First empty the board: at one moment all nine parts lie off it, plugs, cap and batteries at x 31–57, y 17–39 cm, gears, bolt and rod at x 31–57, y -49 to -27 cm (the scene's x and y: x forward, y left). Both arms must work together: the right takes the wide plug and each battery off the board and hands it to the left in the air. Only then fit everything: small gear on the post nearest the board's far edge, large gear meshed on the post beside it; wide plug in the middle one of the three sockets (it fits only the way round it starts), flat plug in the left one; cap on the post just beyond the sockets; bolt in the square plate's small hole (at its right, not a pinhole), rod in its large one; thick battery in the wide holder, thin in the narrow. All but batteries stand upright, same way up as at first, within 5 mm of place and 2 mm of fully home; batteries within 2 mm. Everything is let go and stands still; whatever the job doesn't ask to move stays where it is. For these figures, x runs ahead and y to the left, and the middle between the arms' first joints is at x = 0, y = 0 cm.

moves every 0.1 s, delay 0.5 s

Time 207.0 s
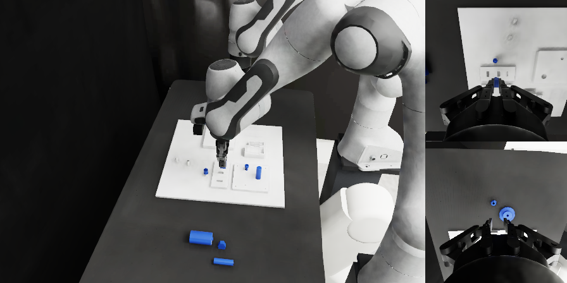C540 R524700558501600500599499487030e595560508 L506707468502600501513498599011e569569404

R497519513 L494510508
R497518513 L495509507
R497518513 L497508505
R497517512 L497504503
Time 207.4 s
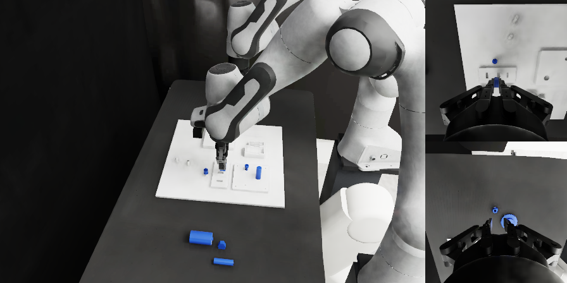C540 R524703562502600500599498487030e589562510 L506708468503600501513498599011e567570405

R498514511 L498501500
R498512509 L498498499
R498510509 L499497498
R498509508 L500497498
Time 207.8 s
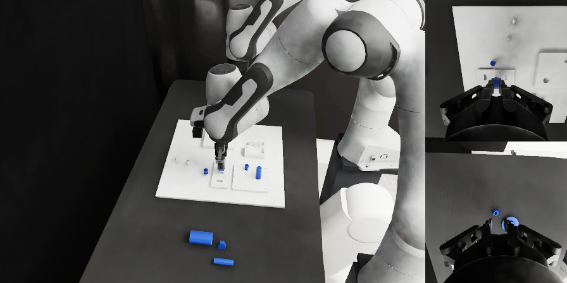C540 R523706564502600500599498487030e587564511 L505711470501600501512499599011e566571406

R498509508 L501498498
R499509507 L502498498
R500507505 L502498498
R499504502 L502498498
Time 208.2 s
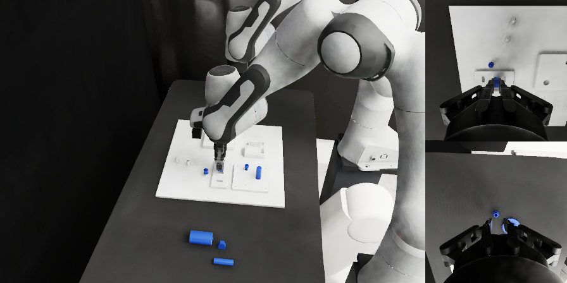C540 R523708565502600500599498487030e585565512 L504711471501600501512499599011e566572407

L502498498
R499498499 L502498498
R499498499 L502498498
R500498499 L502498498
